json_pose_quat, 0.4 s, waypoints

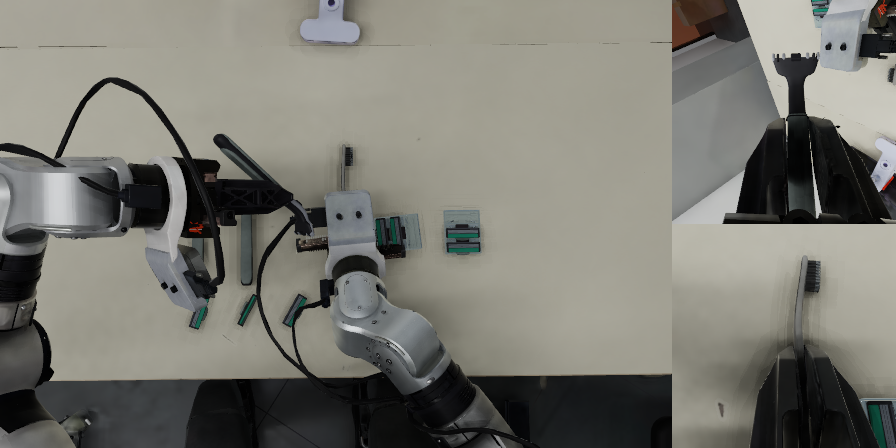R 340 -42 10, 80 8 -60, 10 -99 1, 5. L 302 22 232, 11 -81 -58, 23 59 -77, 13. Camera 159 -31 852, 19 0 -98, -2 -100 0
{"right": {"position": [0.340, -0.042, 0.010], "rotation": [0.018, -0.892, -0.048, -0.449], "gripper": 0.005}, "left": {"position": [0.302, 0.022, 0.232], "rotation": [0.101, 0.082, 0.886, -0.445], "gripper": 0.013}}

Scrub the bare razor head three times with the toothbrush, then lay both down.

{"right": {"position": [0.337, -0.039, 0.008], "rotation": [0.022, -0.891, -0.056, -0.450], "gripper": 0.000}, "left": {"position": [0.301, 0.022, 0.232], "rotation": [0.103, 0.082, 0.886, -0.445], "gripper": 0.000}}
